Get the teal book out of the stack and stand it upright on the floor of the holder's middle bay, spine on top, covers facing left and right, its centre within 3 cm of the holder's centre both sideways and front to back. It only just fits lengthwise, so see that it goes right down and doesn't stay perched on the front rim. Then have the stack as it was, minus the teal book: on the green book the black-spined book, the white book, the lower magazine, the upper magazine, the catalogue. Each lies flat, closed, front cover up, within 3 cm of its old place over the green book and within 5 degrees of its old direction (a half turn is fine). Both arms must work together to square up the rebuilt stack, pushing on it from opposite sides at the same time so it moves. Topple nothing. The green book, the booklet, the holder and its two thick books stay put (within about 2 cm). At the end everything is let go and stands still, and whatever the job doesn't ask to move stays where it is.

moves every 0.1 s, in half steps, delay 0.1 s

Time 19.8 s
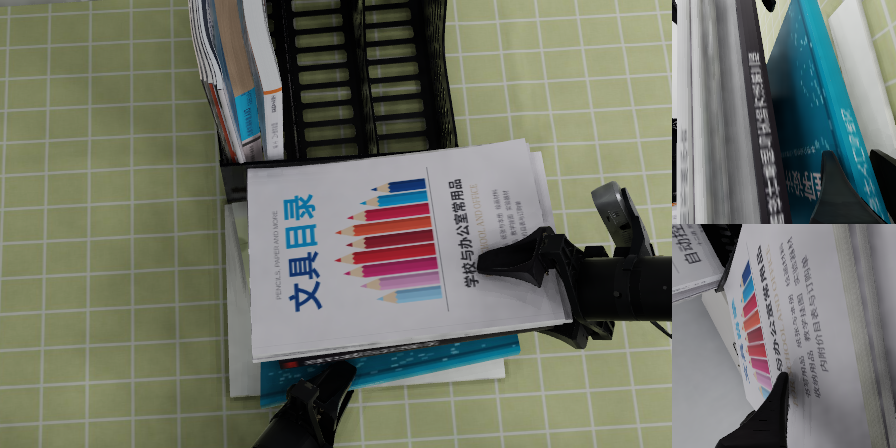C573 R540742310418556513548579462081 L505756291554540574493590456024

R505510504490508497490 L504504505506502509490
R505510504490508497490 L505504506506502509490
R505510504490508497490 L505504506506502509490
R505510504490508497490 L504502505506502509490
R505510504490508497490 L504502505506502509490
R505510504490508497490 L505504506506502509490
R505510504490508497490 L505504506506502509490
R503510502490508497490 L512500484507502508490
R502510504490508497490 L522496461505502506490
R499512504490508497490 L526498442505502506490
R496512505492508497490 L531510423500506510479
R496514505495506496490 L529518419494516511481
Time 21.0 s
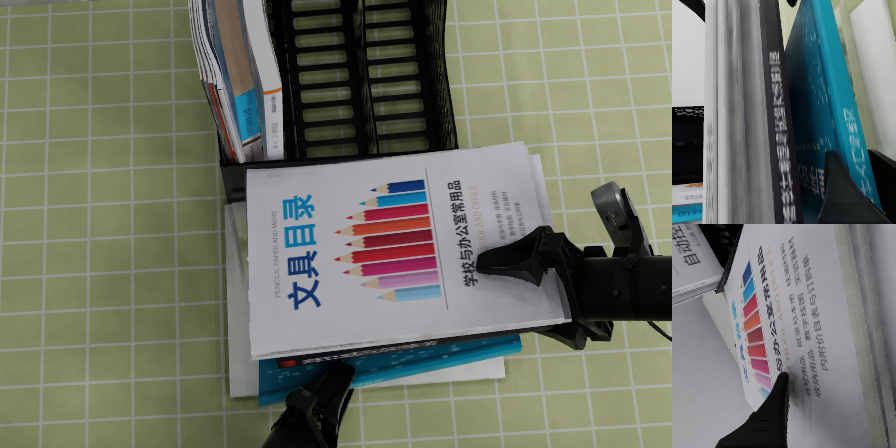C573 R540742310418556512547578458080 L504752290547534581498593462019

R495514506499504494490 L526518422493522510481
R495514506499504494490 L506514422488530506481
R496514505499504494490 L490512420485536504490
R498514506499504494490 L485512424483536502490
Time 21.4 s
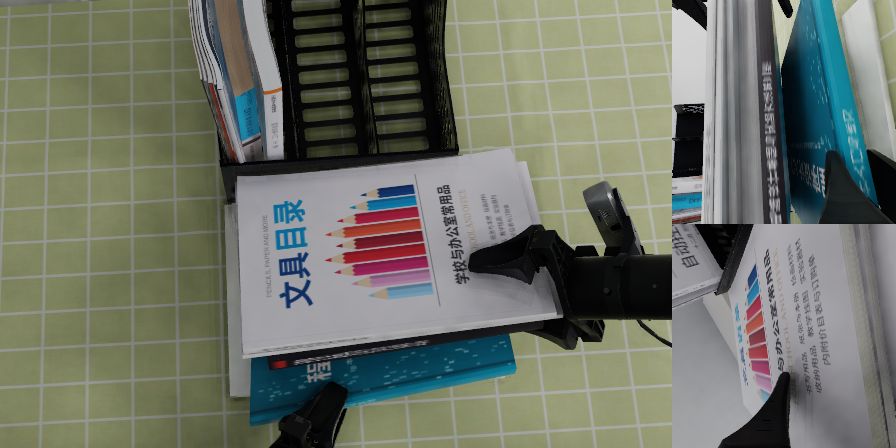C573 R538742310418556512546577456078 L501751284550534580496593463019

R499514504502502494490 L490508430483532500490
R500512503505500494490 L498508436484526498490
R500512503505498494490 L505506441482522497490
R503512502505498494490 L511506448484518498490
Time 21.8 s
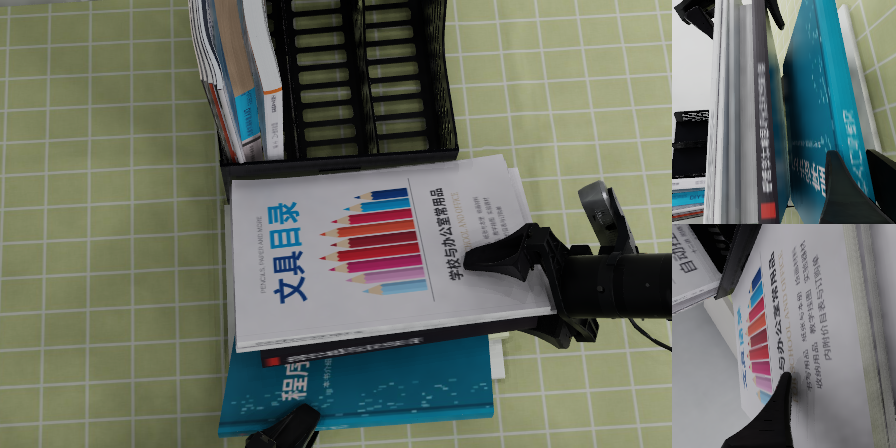C573 R537743311418557512546576455077 L495750279556535575495592461018

R503512502505500494490 L517504450484516498490
R503512502504500495490 L521502453485516496490
R505512504504500495490 L522500454484516495490
R505512504504500495490 L521498456484516495490
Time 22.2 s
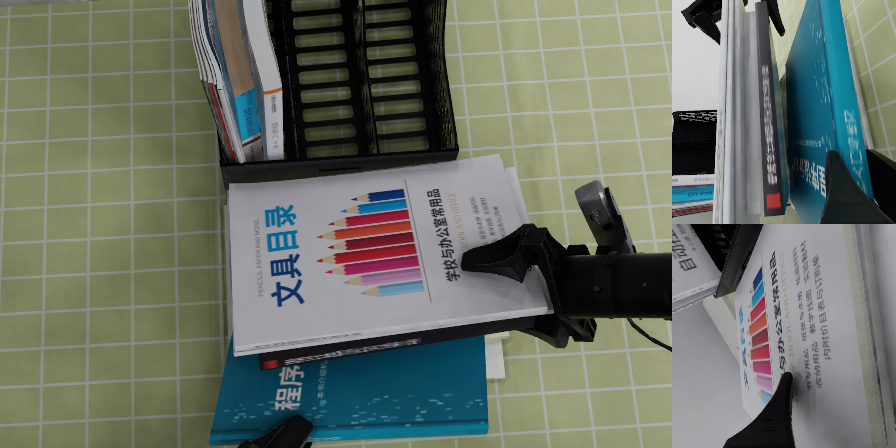C573 R536743311418557512546576455076 L495748276559536572497590457018

R505512504504500495490 L516500462486512499490
R505512504504500495490 L513504470489510502490
R505512504504500495490 L511508476490510503490
R505512504504500495490 L511510478493508502490
